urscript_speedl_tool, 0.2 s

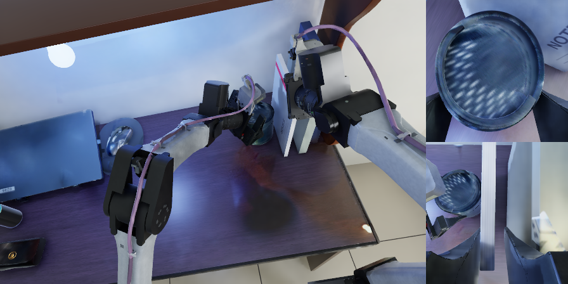R 130 519 428, -11 59 80, 99 1 13, 25. L 30 669 481, 72 54 44, 53 -1 -85, 84. Camera 738, -12 84 54, 99 14 0

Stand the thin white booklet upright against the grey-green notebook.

speedl(in_tool([-0.039, -0.004, -0.170, 0.00, -0.08, -0.03]), a=5) # right
rq_move(181) # right
speedl(in_tool([0.000, 0.000, 0.000, 0.00, 0.00, 0.00]), a=5) # left
rq_move(57) # left
